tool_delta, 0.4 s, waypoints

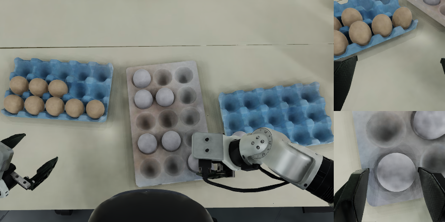R 71 675 139, -59 81 2, 7 2 100, 47. L -255 624 151, 49 47 73, 83 -1 -55, 81. Camera 725, 0 94 35, 100 0 0

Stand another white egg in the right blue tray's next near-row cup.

R497502504499500500497 L500500500500500500501
